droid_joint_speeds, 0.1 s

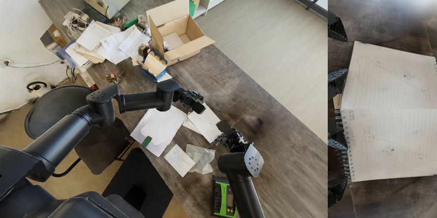R joints -35 -41 49 -101 16 62 48, 527 -259 23, 38 6 -92, 86 -40 33, 50. L joints -60 15 -76 -61 -6 19 -39, 609 -41 28, 36 -45 -82, -87 14 -47, 53. Camera 251 -11 813, 26 17 -95, 53 -85 0

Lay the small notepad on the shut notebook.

[-0.10, -0.10, 0.01, -0.25, 0.03, 0.21, 0.17, 0.47, -0.08, 0.13, 0.04, -0.38, 0.02, 0.28, -0.14, 0.45]
